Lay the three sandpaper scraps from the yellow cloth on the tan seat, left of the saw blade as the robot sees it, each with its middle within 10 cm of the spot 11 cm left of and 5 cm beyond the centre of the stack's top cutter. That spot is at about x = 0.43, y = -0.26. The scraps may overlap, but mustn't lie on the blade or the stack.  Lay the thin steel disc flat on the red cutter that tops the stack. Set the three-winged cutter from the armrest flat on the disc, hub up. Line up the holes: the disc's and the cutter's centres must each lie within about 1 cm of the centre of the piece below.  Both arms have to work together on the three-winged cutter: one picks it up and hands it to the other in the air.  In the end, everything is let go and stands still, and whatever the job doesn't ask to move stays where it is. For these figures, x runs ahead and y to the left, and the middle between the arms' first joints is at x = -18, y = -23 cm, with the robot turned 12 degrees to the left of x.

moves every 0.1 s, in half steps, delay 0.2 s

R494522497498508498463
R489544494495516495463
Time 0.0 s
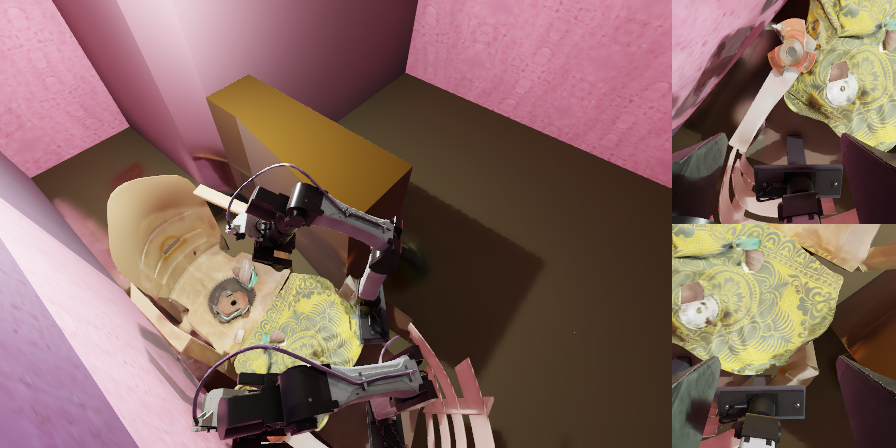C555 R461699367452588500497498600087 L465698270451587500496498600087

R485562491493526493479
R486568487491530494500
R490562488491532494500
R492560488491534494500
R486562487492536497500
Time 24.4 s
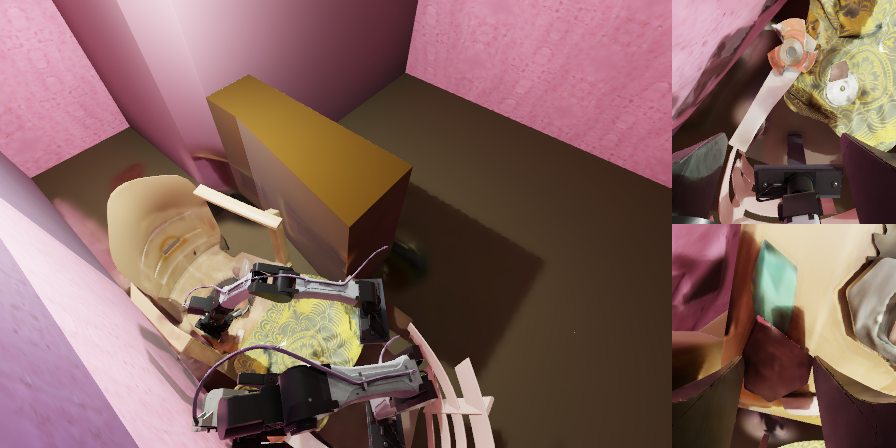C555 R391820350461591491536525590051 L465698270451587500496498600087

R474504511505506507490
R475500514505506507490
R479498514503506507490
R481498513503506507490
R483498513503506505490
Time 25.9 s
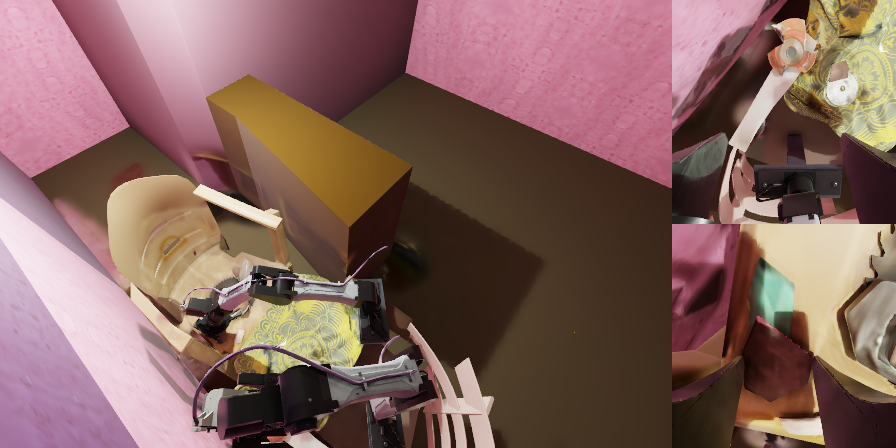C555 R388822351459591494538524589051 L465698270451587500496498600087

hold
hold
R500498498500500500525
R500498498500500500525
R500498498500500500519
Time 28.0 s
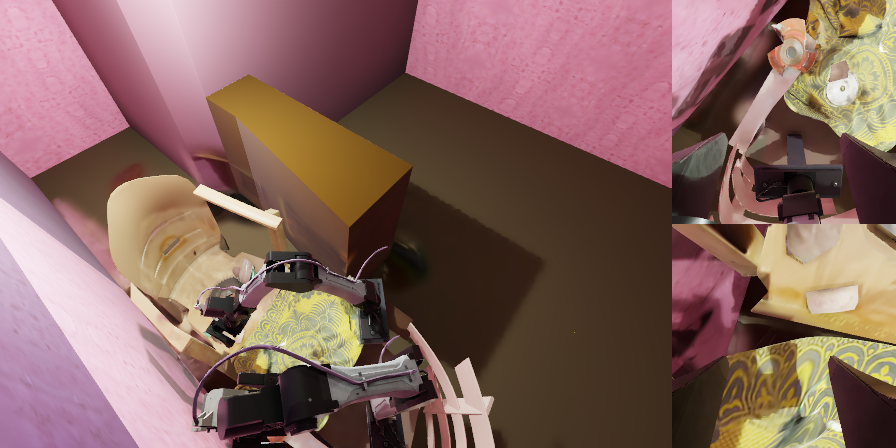C555 R413797340454588489530527592075 L465698270451587500496498600087

R561462458495494505500
R578462451493492503500
R552464463495494503500
R552468463495494503500
R564472461495494503500
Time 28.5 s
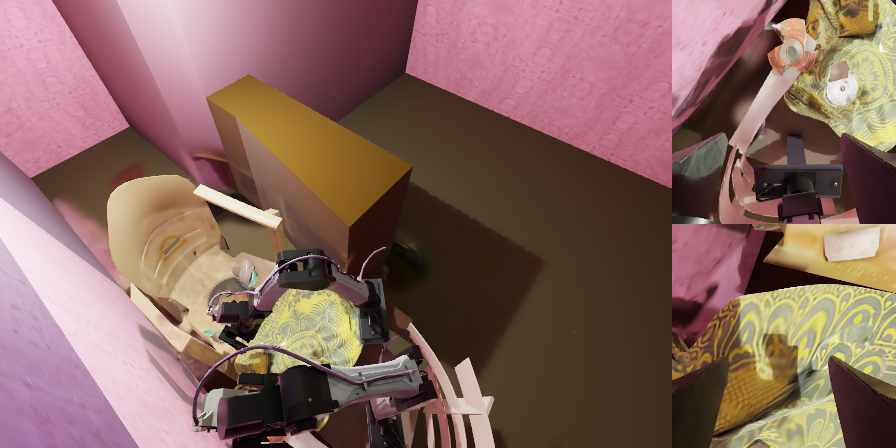C555 R423793334453587486527529592075 L465698270451587500496498600087

R582472452493492503500
R557474464495494503500
R555482467495496503500
R563490465495496503500
R583496458496494501500
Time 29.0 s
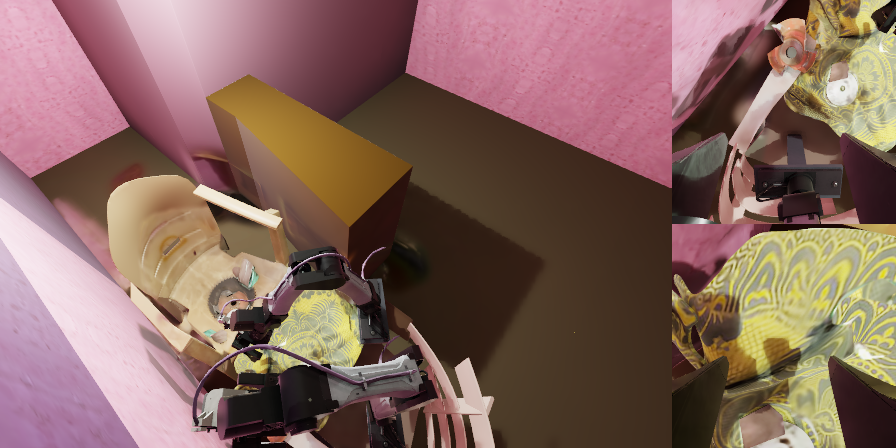C555 R435790328453586482522531592075 L465698270451587500496498600087

R560494470
R556500474497496504500
R560506472497498506500
R575512467500496502500
R561508477
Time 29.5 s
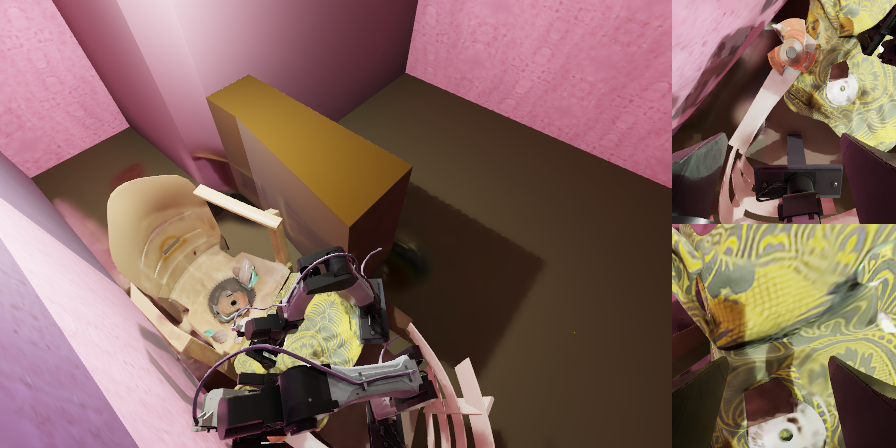C555 R446791321452585478518534592075 L465698270451587500496498600087

R548502482500500502500
R539500485
R539500485500498502500
R537502488
R528498491
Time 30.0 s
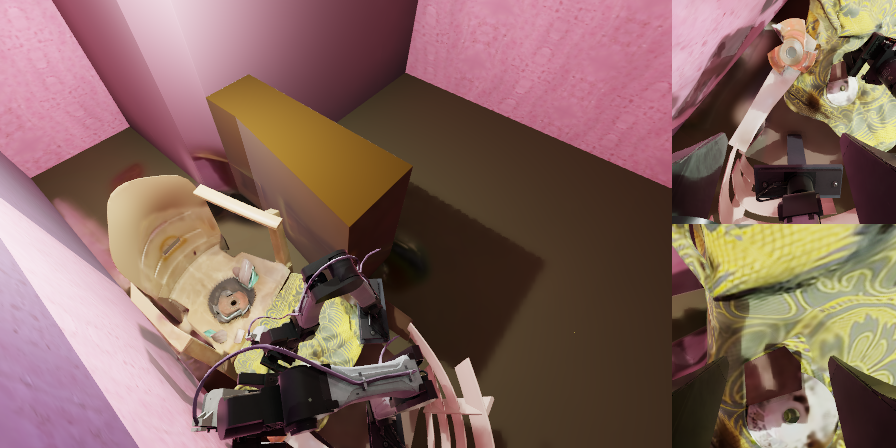C555 R458795315453585476515534593075 L465698270451587500496498600087

R526498493499500504500
R524496492
R525498495
R523498494500500502500
R521498496
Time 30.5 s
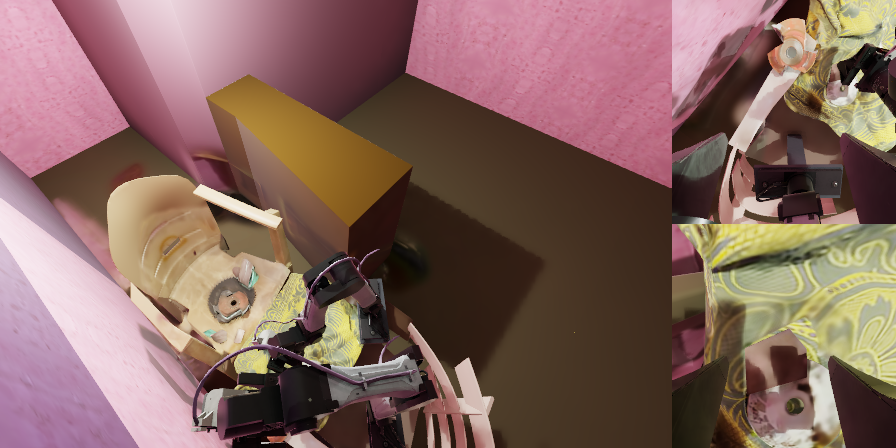C555 R462796313453584475514535593075 L465698270451587500496498600087

R516496499
R514496501
R512494502
R510494502
R510494502
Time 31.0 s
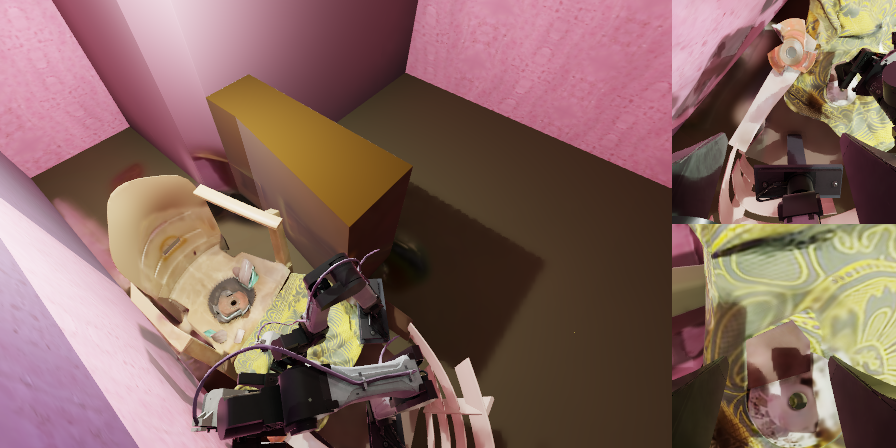C555 R464797312452584475514535593075 L465698270451587500496498600087

R510494502
R506494501
R502494500
hold
hold
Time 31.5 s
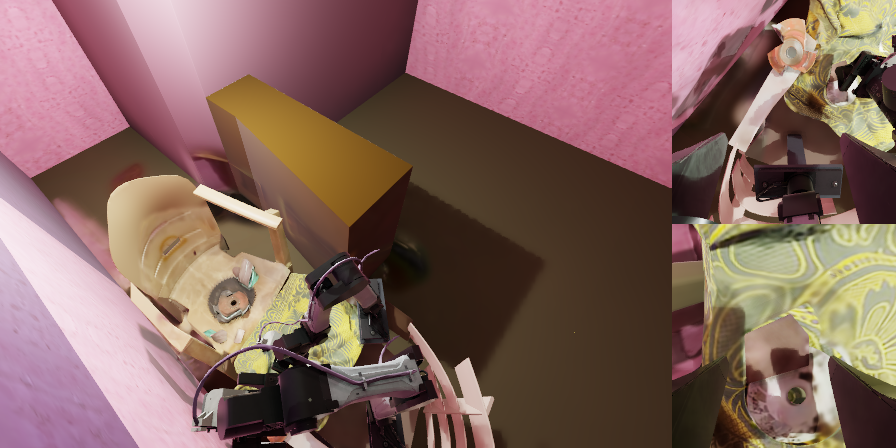C555 R465796312452584475514535593075 L465698270451587500496498600087

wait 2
R501514494499496494500
R502524488500496490500
R503530484498494487500
R502532480499492486500
R500528480496492487500
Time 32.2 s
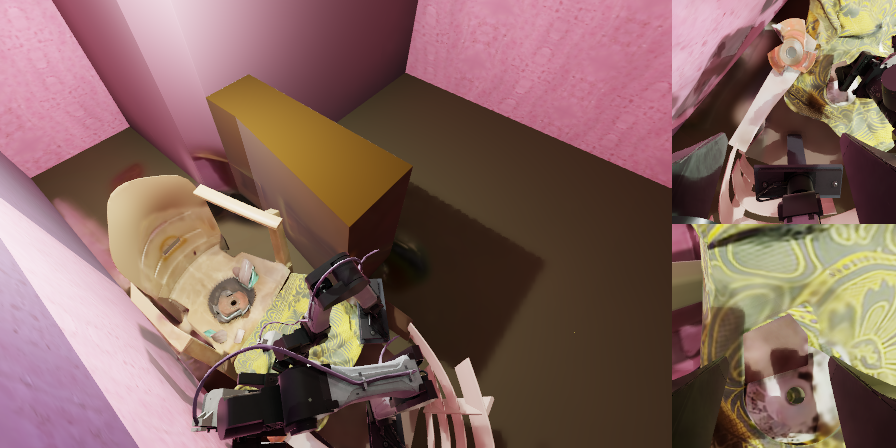C555 R465797313453585476514534593075 L465698270451587500496498600087

R499520482498494489500
R501514486498494491500
R500510488497496493500
R500510488497496495500
R500510490497496495500
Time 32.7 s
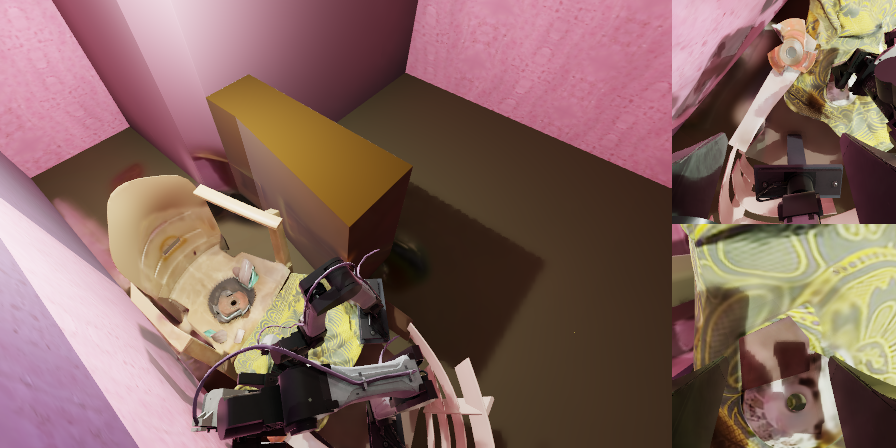C555 R465800311457587476514533593075 L465698270451587500496498600087

R502516490499496494500
R502518488499496494500
R502518490501496494500
R503518492501496494500
R501512494
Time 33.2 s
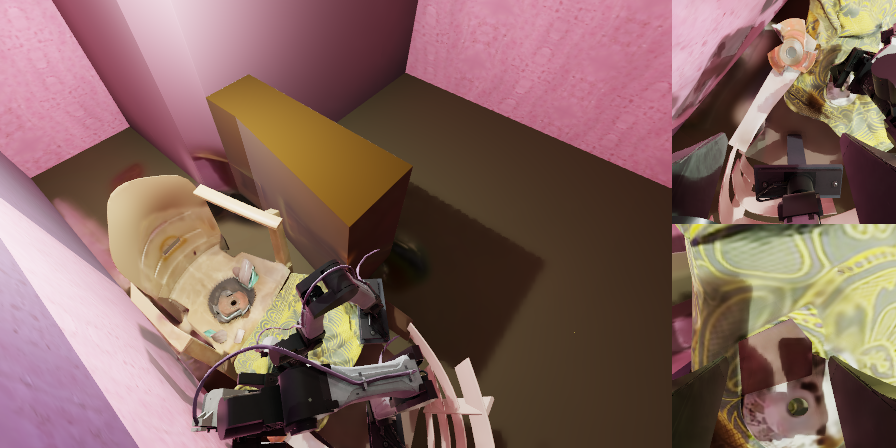C555 R465802310459588475514533593075 L465698270451587500496498600087

R503508496
R501504496
R501504496
R501504496
R502504498
R502504498
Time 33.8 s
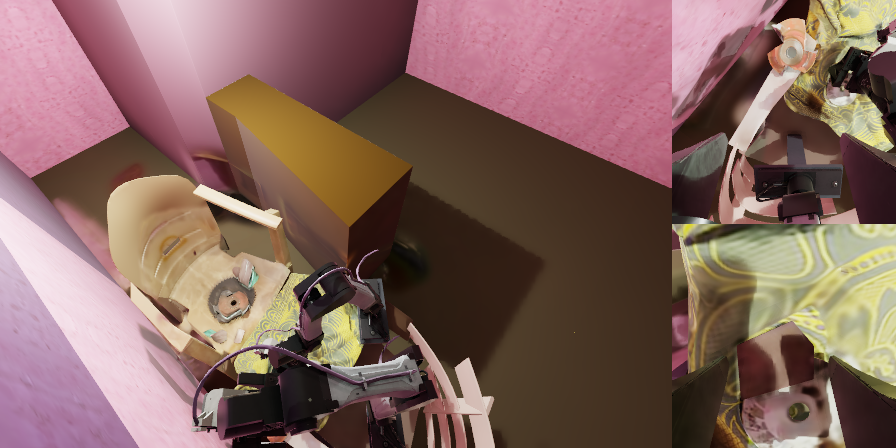C555 R465803310460588475514533593075 L465698270451587500496498600087

R502502498
hold
hold
hold
R502502498500498500461
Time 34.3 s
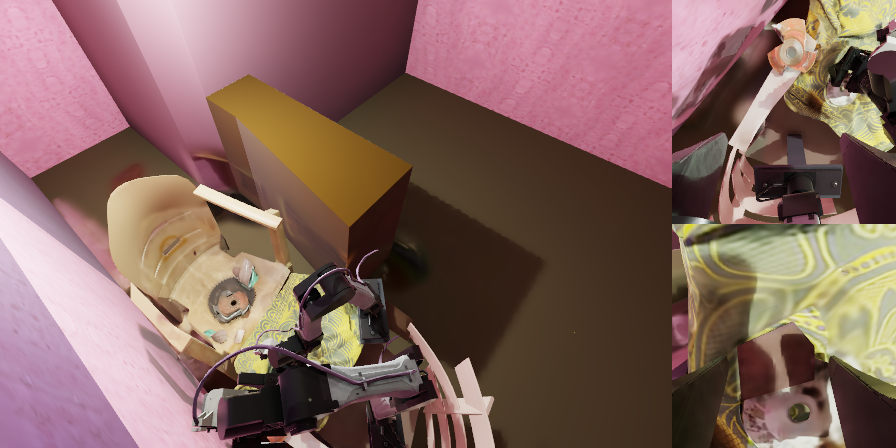C555 R465803309461589475514533593075 L465698270451587500496498600087

R502502498500498500461
R505504505502500500478
R507506507502500498494
R509506508
R508506510
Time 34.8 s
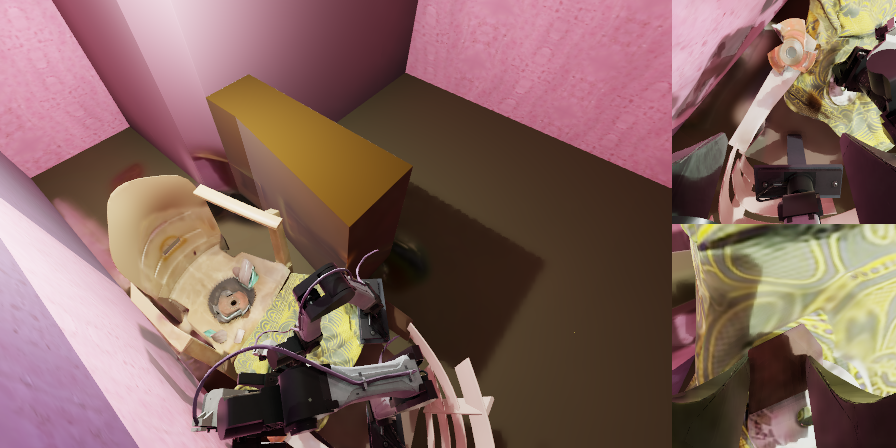C555 R465803308460588473513534593040 L465698270451587500496498600087

R509506508
R509506508502500498507
R509506508
R509506508
R509506508
R509506508
R509504506
R509504506
R509504506
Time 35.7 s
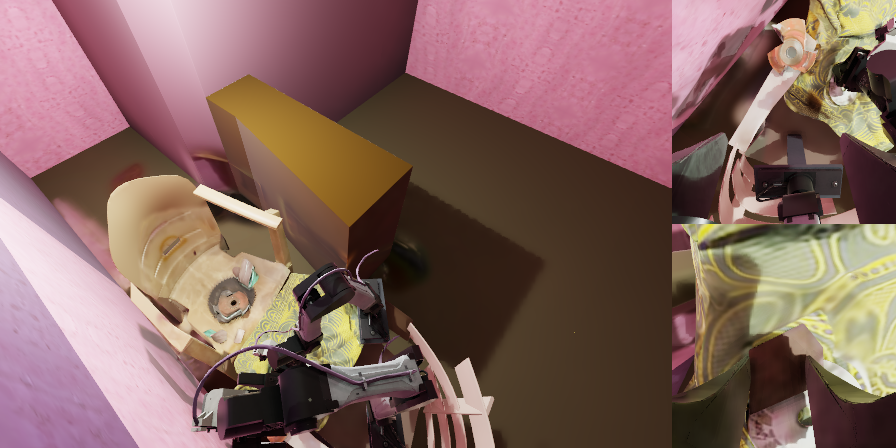C555 R465803308460588473512534593040 L465698270451587500496498600087

R504480513497502504500
R500454520494502511500
R498448520493494515500
R480444507490486523500
R469452494488488520500
R467458490491492517500
R470464486491496515500
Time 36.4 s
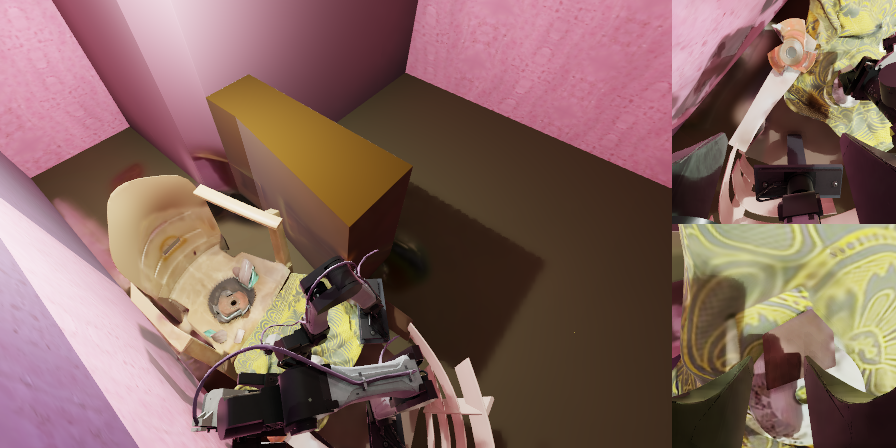C555 R469800313459587472508534594037 L465698270451587500496498600087

R468464486492498513500
R468466488492500513500
R466464488492502513500
R472472489494502511500
R479482490495502507500
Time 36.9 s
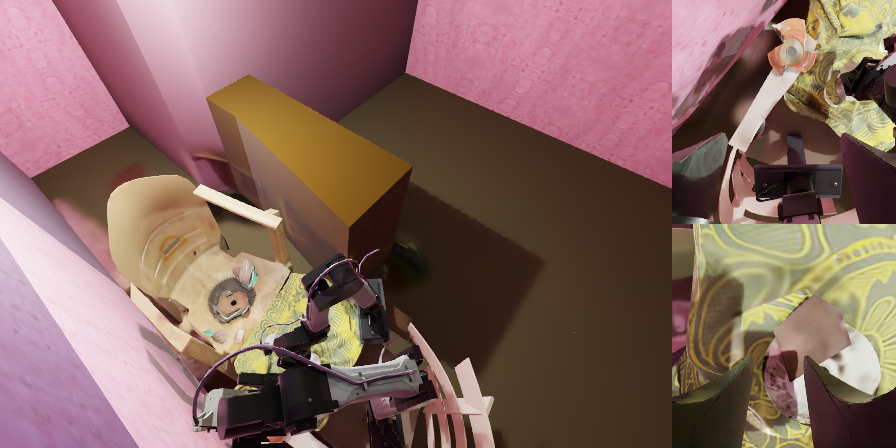C555 R467798312457585468504536593037 L465698270451587500496498600087

R485490493497502506500
R487492496
R491492496
R491494496
R492496497
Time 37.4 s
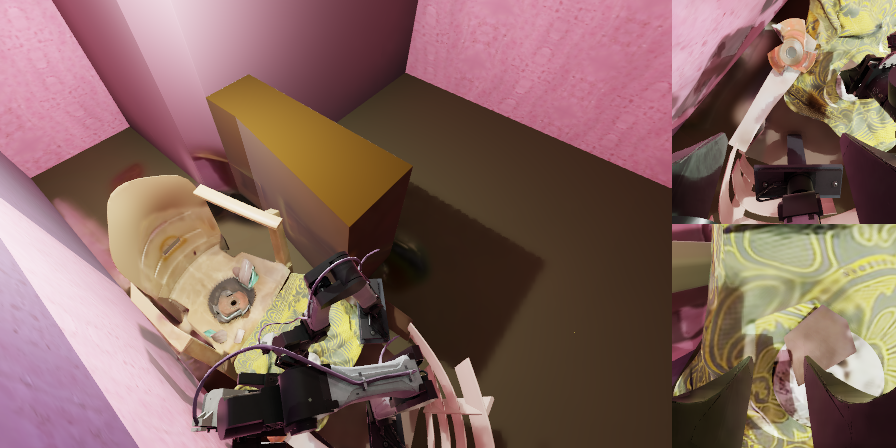C555 R466796312455583467503538592037 L465698270451587500496498600087

R496498499
hold
hold
hold
R498502502498492498536
R497506506499484496536
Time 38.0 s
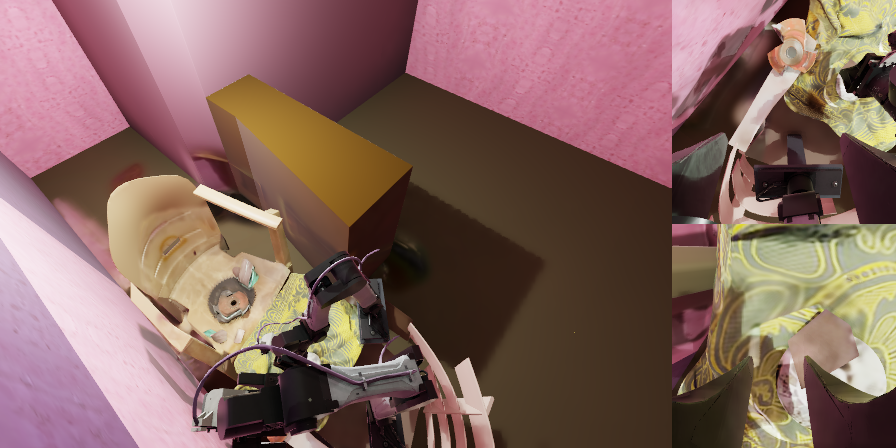C555 R465796311454583467503539592037 L465698270451587500496498600087

R496510509497470493520
R504520513498456489500
R512528514498448487500
R516532511498442487500
R517528507498442489500
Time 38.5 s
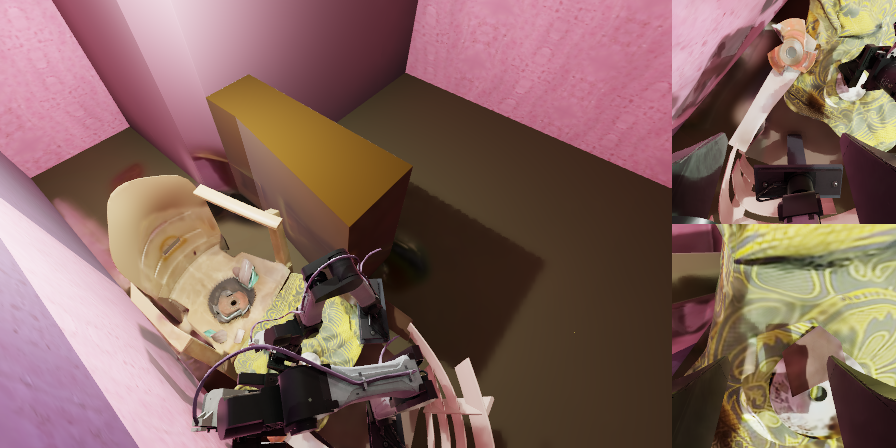C555 R461795314459582461495541591073 L465698270451587500496498600087

R515526505496444491500
R515522505495452493500
R515522505495456493500
R515524505496456491500
R513524506495458493500
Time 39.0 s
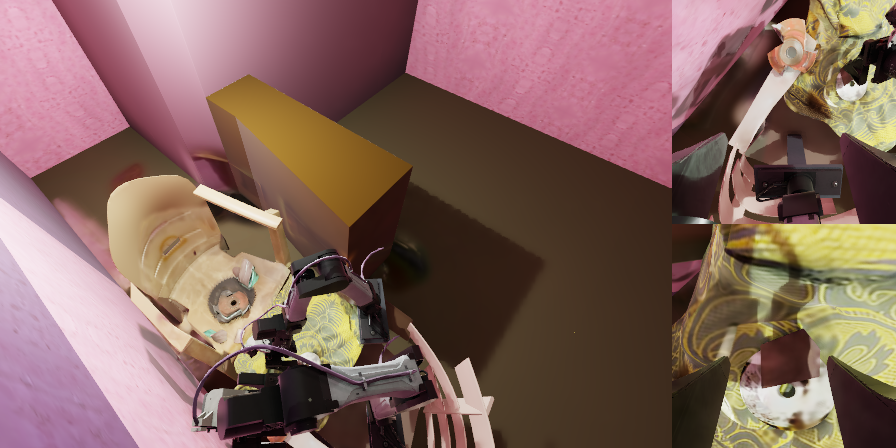C555 R460797316476584451473542586073 L465698270451587500496498600087

R514522503495468495500
R518518499494478497500
R521516498497486495500
R523516498498490491500
R522518500498494491500
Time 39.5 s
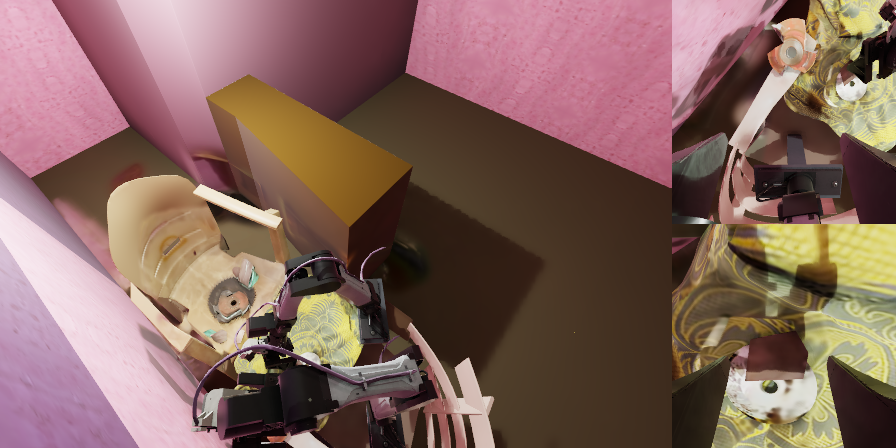C555 R459798318485583447459544580073 L465698270451587500496498600087

R520518500498494491500
R518514499499496494500
R512508500
R508504499
R508504499
